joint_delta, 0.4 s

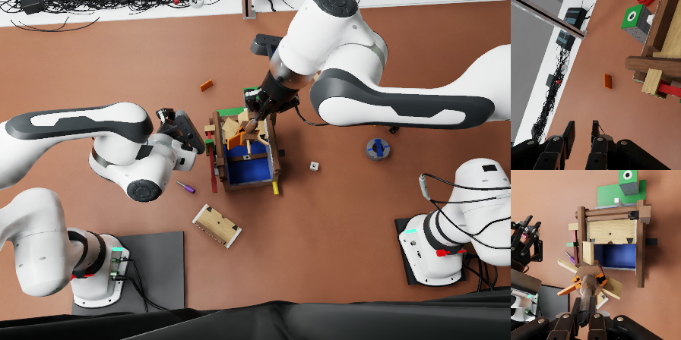R joints 89 -12 -26 -114 5 121 57, 251 -2 434, -1 34 -94, 6 -94 -34, 13. L joints -76 -31 22 -163 94 132 -54, 356 232 264, 82 -7 -57, -55 -35 -76, 23. Camera -165 28 1171, 35 -1 -94, -6 -100 -1

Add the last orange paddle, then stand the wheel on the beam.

R500500500500500500500487 L548532628511674666391501
